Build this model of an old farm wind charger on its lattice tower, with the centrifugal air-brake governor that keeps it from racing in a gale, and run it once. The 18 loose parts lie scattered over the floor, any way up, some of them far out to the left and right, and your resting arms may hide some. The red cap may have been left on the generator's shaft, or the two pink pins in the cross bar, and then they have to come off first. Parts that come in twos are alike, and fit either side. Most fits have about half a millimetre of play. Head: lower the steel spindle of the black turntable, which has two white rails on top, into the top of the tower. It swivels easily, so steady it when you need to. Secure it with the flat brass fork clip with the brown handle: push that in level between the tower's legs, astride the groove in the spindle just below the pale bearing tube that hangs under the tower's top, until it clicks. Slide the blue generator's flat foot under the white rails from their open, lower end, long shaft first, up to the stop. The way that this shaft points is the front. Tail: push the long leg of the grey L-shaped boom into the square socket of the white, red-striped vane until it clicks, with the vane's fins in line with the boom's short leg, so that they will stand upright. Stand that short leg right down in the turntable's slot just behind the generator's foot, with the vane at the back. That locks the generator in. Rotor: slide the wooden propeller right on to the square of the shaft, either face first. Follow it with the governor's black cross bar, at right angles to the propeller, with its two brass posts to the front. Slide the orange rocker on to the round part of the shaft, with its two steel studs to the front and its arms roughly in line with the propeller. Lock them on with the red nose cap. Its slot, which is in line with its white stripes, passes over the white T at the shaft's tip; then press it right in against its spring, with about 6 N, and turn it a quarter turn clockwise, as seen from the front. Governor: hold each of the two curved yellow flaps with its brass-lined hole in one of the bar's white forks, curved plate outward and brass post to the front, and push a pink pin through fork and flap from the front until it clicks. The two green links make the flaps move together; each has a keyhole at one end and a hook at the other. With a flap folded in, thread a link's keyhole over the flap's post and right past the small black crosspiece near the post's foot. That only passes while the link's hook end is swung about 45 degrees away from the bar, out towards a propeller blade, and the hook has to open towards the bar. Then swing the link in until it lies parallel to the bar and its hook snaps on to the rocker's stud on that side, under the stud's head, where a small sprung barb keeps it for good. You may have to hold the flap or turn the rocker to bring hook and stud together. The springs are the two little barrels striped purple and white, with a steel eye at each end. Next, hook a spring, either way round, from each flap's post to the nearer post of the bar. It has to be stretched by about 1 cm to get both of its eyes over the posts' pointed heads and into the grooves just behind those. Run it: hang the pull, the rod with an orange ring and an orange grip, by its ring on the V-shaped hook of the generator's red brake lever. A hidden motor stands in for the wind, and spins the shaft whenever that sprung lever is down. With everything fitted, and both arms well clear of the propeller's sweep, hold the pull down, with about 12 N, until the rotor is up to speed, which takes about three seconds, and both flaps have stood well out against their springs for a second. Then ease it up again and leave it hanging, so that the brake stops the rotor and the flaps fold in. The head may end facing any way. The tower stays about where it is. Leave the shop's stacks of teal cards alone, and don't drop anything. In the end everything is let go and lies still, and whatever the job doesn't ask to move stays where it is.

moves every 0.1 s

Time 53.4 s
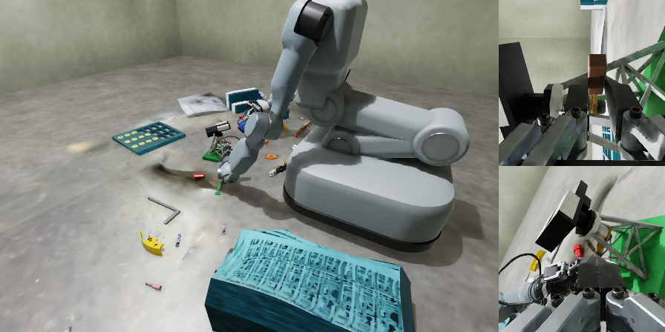C533 R487647599423529443484577562000e617579616 L470667575487499599501600501017e518594465

L497499501500500500508
hold
hold
hold
